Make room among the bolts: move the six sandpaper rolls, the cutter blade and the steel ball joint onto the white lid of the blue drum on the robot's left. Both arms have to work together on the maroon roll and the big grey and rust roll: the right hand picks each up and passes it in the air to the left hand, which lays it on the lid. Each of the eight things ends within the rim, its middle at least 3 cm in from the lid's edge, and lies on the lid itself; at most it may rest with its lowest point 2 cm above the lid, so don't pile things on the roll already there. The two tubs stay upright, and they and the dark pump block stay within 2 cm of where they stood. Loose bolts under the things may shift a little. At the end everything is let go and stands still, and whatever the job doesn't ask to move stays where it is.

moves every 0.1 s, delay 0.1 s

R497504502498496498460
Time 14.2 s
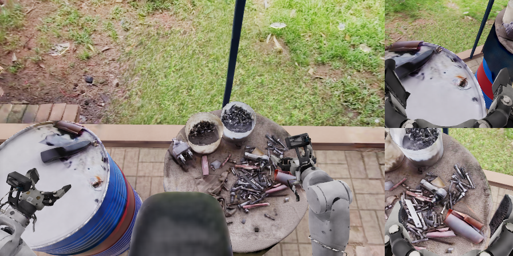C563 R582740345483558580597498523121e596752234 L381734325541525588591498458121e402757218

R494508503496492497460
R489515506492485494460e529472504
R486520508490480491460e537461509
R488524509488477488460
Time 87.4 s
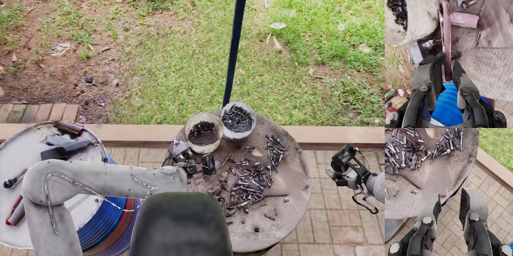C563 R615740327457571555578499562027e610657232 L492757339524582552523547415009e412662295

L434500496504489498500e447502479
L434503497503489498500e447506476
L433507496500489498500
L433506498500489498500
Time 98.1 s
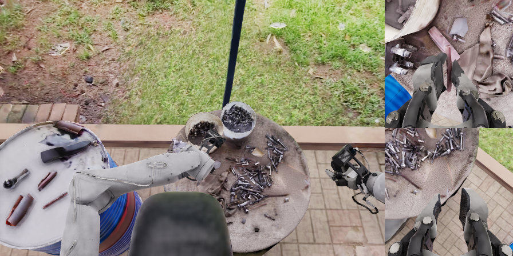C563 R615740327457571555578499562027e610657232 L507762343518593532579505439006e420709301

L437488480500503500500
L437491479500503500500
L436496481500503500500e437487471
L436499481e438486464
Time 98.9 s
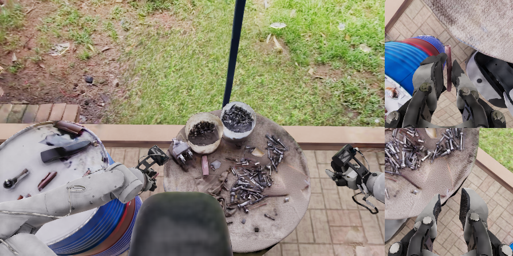C563 R615740327457571555578499562027e610657232 L457758327521593531573506432006e372700274

L435506485499502500500
L434506485499501501500
L434505485500501501500
L434506484500501500500
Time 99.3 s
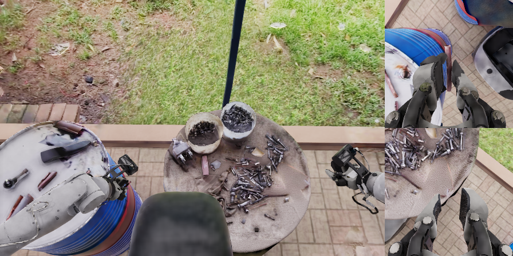C563 R615740327457571555578499562027e610657232 L431760320522593530569506428006e360694248

L433506485499501500500
L432507486499501501500
L432506486500500501500
L433506485499501500500e508473465
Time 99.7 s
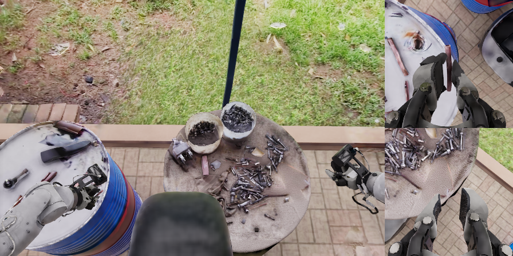C563 R615740327457571555578499562027e610657232 L406762313524593529566506425006e358685225

L432506485e508473475
L430507484499501502500
L433512485
L435516486499501500500
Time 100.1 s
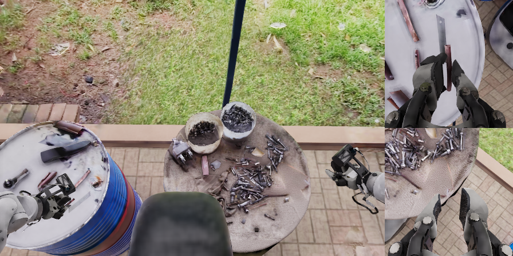C563 R615740327457571555578499562027e610657232 L380765307525593528563506422006e361678215

L451529488
L465540493e496503515
L486539495e496502519
L494533495
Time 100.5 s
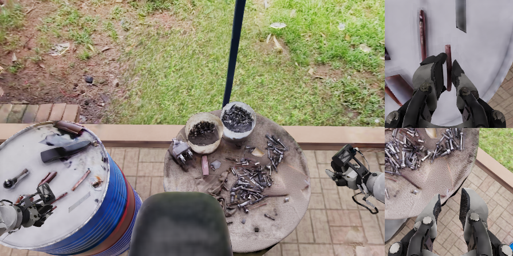C563 R615740327457571555578499562027e610657232 L362776303525593528562507422006e361679216

L500522497
L500514498
L500507500
L500503500
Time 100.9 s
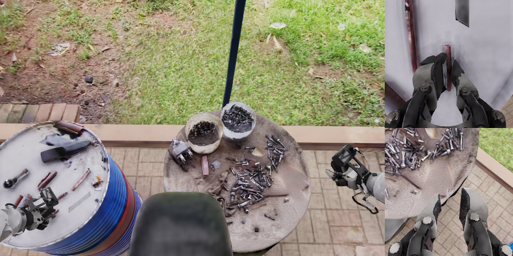C563 R615740327457571555578499562027e610657232 L362785302525593527562506422006e360680220

hold
hold
hold
L500500500500501500516
L500499500500501500516
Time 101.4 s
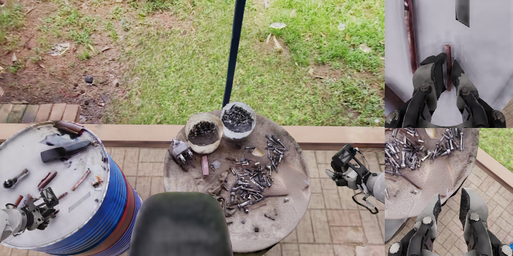C563 R615740327457571555578499562027e610657232 L362785302525593527562506422008e360680220

L501492500500500500511
L500484500
L505468502501502501500
L510457504502504501500
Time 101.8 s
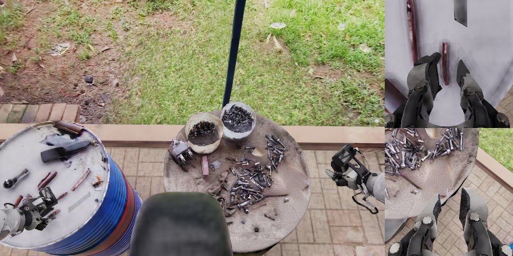C563 R615740327457571555578499562027e610657232 L362780301525593526561505421021e360679219

L529460510507512502515e506483490
L543469513510519504515e505485495
L554482512509523504510
L555489514511523504500
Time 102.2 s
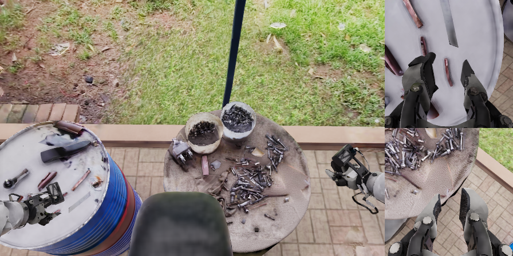C563 R615740327457571555578499562027e610657232 L375767305526592529544516412034e362674215

L558493515512523505500
L558493514511523505500
L558493514511523505500e496505519
L557492515511523506500e495507524
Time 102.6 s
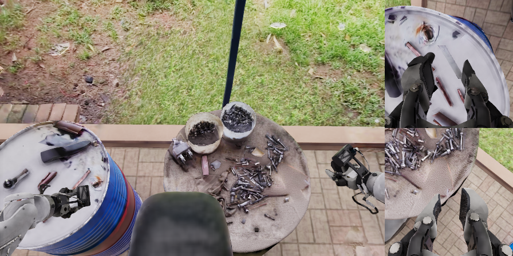C563 R615740327457571555578499562027e610657232 L397764312529589535512533406035e361677219

L558495511509523507500
L558494513509522507500
L558493513508523507500
L559492514508523507500
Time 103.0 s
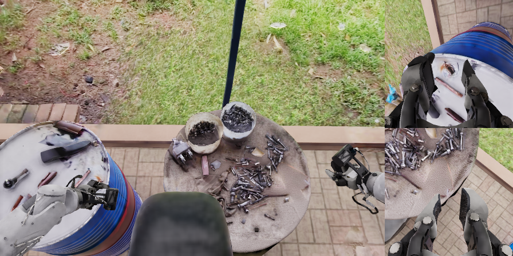C563 R615740327457571555578499562027e610657232 L419762318530588537478544413035e359684231

L559492515507522506500
L559492514505523506500
L557491516504522507500
L558491517504522507500
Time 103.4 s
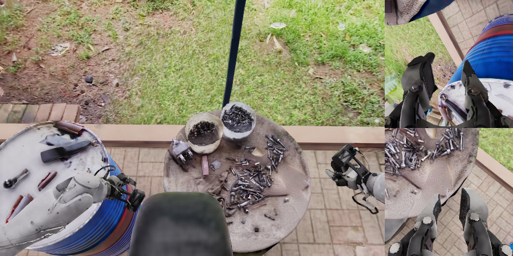C563 R615740327457571555578499562027e610657232 L442760324532589532448545428035e361697252

L557491517504524508500e535467569
L557491518503525509500e544460566
L552493519503523509500
L552496518502522508500
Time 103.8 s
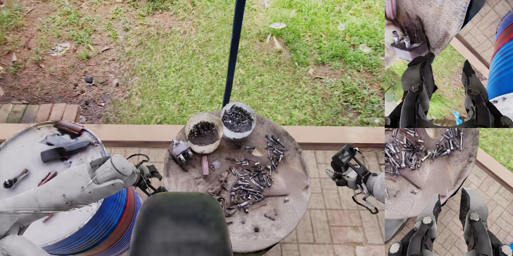C563 R615740327457571555578499562027e610657232 L465757330533591524423541451035e374689277

L553499517501522507500
L553501518502523506500
L553509519503521505500e565477528
L552517519503520505500e570480523
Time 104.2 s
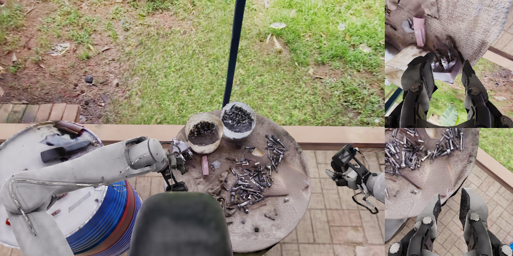C563 R615740327457571555578499562027e610657232 L487758337532594515408535480035e396682295

L543523517503515505500
L538526513503509503500
L527523506501504502500
L518517501e525503503
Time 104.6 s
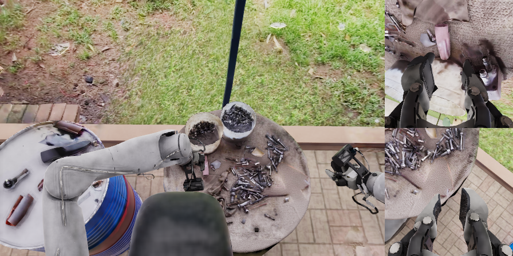C563 R615740327457571555578499562027e610657232 L504767343530595512405530499035e418679302

L508507501e513498501
L501502502
L500499502
hold
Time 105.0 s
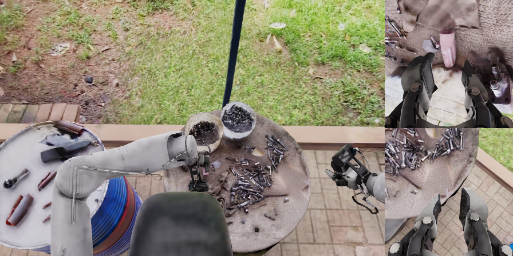C563 R615740327457571555578499562027e610657232 L507770343529595512404530499035e423680303

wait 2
L503508502500498500500
L506517503500496500500
L507527501500495500500
L509531500500496500500
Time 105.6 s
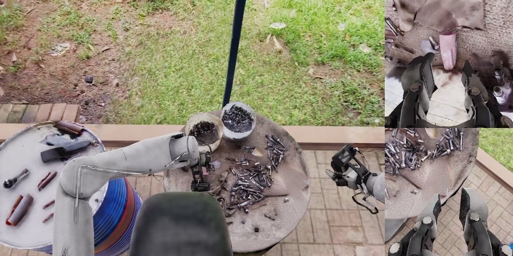C563 R615740327457571555578499562027e610657232 L509774345529595514405530496035e425683304

L507525499e514510501
L505516499e512502500
L500507502500500500464
L498504500500500500464
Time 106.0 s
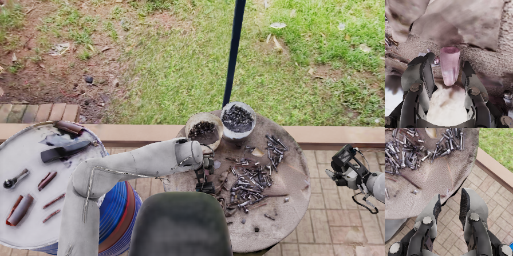C563 R615740327457571555578499562027e610657232 L512782345529595514405530494029e429687304

L498502499499500501477
L499502499499500501479
L499496500500500500479
L499490500500500500479e501486499
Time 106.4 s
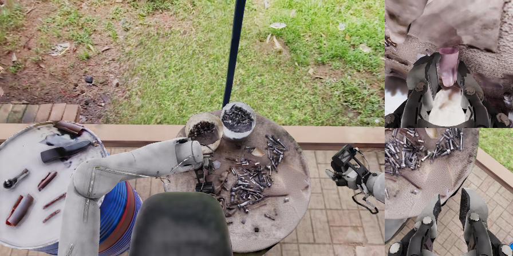C563 R615740327457571555578499562027e610657232 L512782345529595513405530494022e430686304

L499478501e500478497
L499469502
L499474500
L499481501
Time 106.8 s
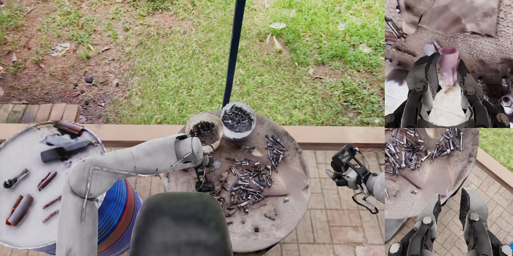C563 R615740327457571555578499562027e610657232 L512774345529595514405530494022e430680303

L499491500
L500496500e502494499
hold
hold
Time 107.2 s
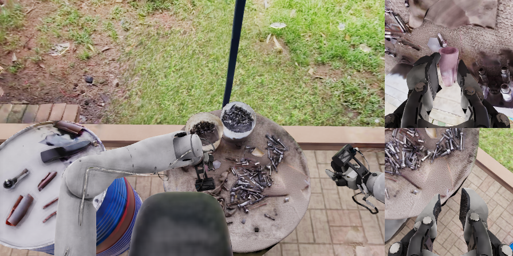C563 R615740327457571555578499562027e610657232 L511770345529595513405530493021e429677303

hold
hold
L494495497500497500490
L488489494500494500490
L474479489500488500490
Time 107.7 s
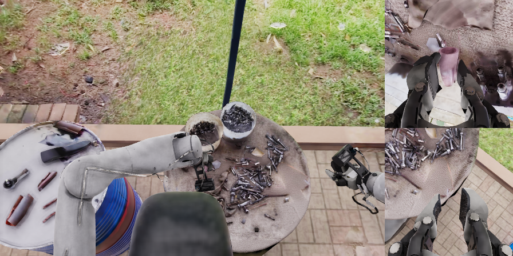C563 R615740327457571555578499562027e610657232 L510769344528595514405530491021e427675302

L464472485500483500490e461475490
L454474486500479499490e457473485
L447479491501477500490
L443488495500475501490
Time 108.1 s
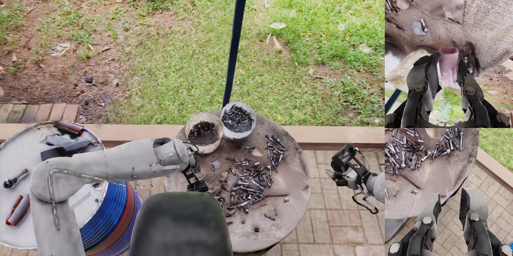C563 R615740327457571555578499562027e610657232 L492759338523595523413530462021e411667297

L445492496499475500490
L445496500500475500490
L445499502500475500490e469492481
L445502503500474500490
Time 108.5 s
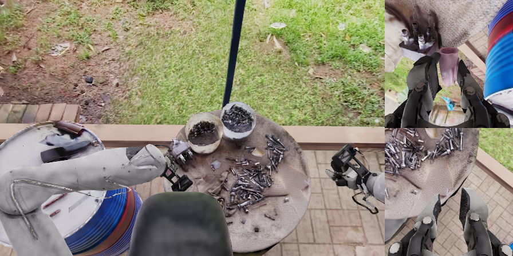C563 R615740327457571555578499562027e610657232 L473757338514595529430530436021e397664290

L444504504500474500490
L444505504500474500490
L444504504500474500490
L445504503499474500490e469517482
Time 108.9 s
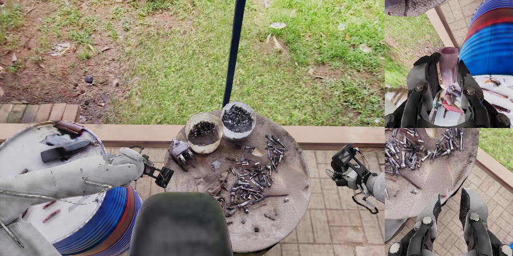C563 R615740327457571555578499562027e610657232 L450759339502595532459530414021e386664282

L445504504499474500490e469521482
L447506503499474499490
L447505504500474499490
L445505505500474500490
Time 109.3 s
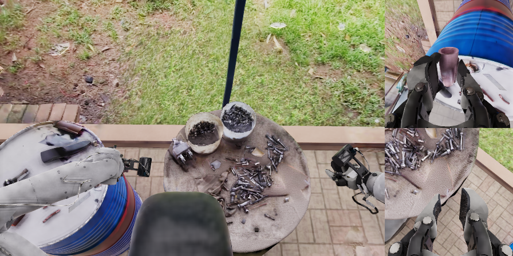C563 R615740327457571555578499562027e610657232 L424761340489595530498530405021e375670273

L445505505500474500490
L444505505500473500490e481519483
L444505504500473500490e483520484
L445506504500473499490
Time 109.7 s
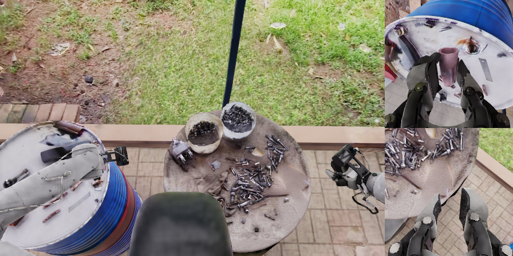C563 R615740327457571555578499562027e610657232 L401763341478595524533530411021e369675267

L445505504500474499490
L445510504500474500490
L445515503500474500490
L455529501500479500490
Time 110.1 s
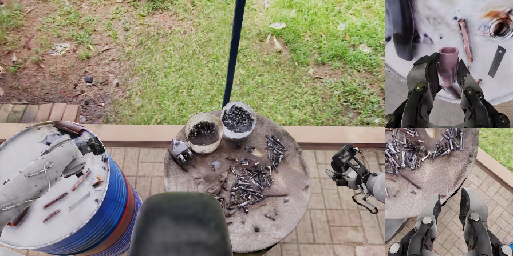C563 R615740327457571555578499562027e610657232 L382765342472595516560530426021e367679265

L464540501500483500490
L481540498498491500490
L492534499e503516509
L498523499e501514505
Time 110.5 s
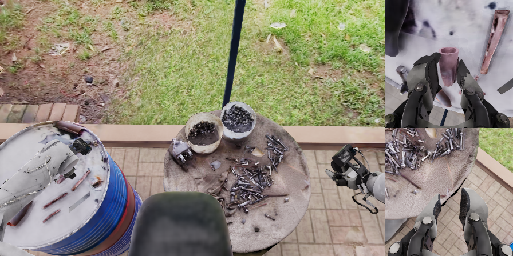C563 R615740327457571555578499562027e610657232 L370779342470595510574530439021e368682268

L499516499
L499507500
L500502501
hold
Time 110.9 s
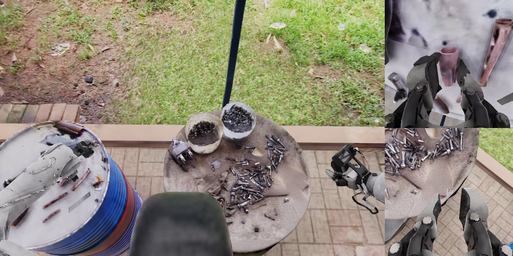C563 R615740327457571555578499562027e610657232 L370784342470595509574529439021e368686269

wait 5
L499500500501500500519
L499499500501500500519
L500491499500500500516
L500482500
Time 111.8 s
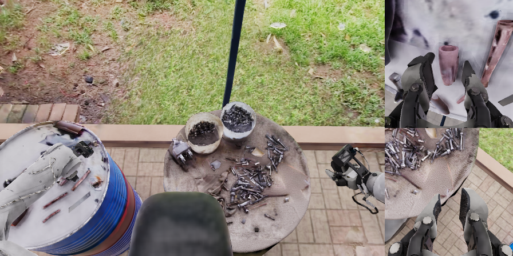C563 R615740327457571555578499562027e610657232 L370784342470595510574530439037e367685268

L499464495502501498500
L496451490504501496500
L489449477511500490500
L484454465516501486500
